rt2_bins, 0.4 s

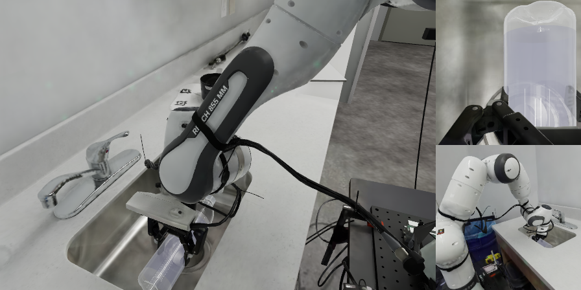R 577 162 -114, 2 34 -94, 100 -6 0, 65. Camera 347 478 460, 29 -77 -57, -93 -36 0

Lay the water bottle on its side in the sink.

0 128 128 128 128 128 128 164
